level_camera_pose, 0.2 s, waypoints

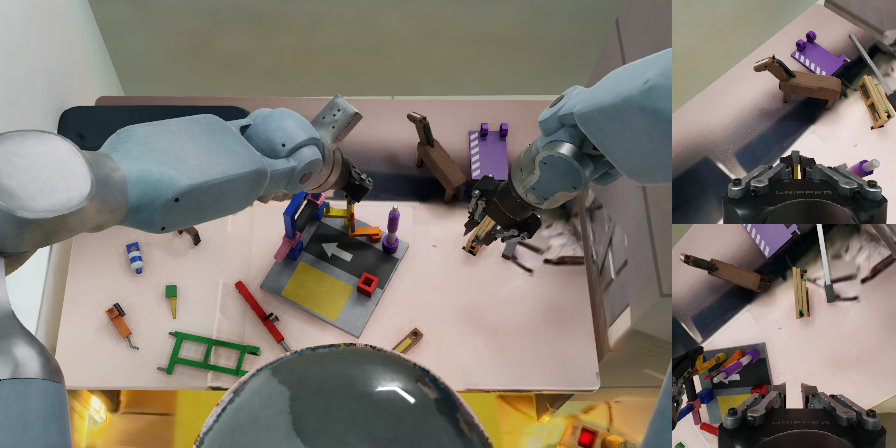R 182 1029 477, -26 96 6, 75 24 -62, 17. L 45 1101 595, 37 87 32, 67 -1 -74, 9. Camera 1215, 0 90 43, 100 0 0
R546757369474596506575524438017 L511775399537587532567499426009

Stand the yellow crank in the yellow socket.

R545757369474596506575524438018 L511777399537587532567499426000
